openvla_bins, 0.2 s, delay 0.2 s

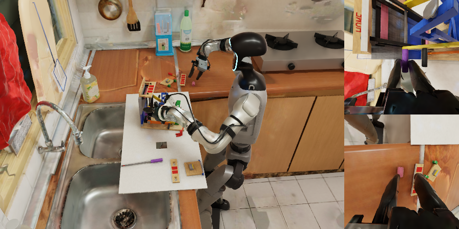R 121 -209 1606, -37 83 43, -93 -32 -18, 30. L -104 -12 1271, -69 -4 73, 50 70 51, 12. Camera 919, 0 -77 -64

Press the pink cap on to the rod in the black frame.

129 127 129 128 131 128 107 128 128 128 128 128 128 0
